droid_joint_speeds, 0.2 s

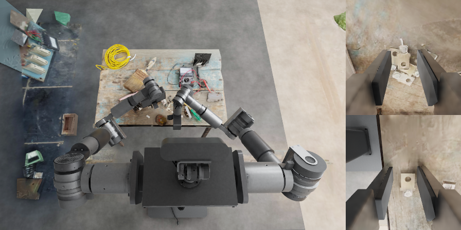R joints 147 -106 -139 -63 35 110 -33, 360 17 12, 0 0 -100, 100 -1 0, 21. L joints -122 -93 147 -91 -26 110 92, 461 158 29, 0 -1 -100, -43 90 -1, 23. Camera -43 55 1203, 35 -1 -94, 0 -100 1

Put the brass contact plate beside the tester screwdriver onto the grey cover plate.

[0.00, 0.00, -0.01, -0.01, 0.02, 0.00, -0.01, 0.75, 0.00, 0.00, 0.00, 0.00, 0.00, 0.00, 0.00, 0.73]
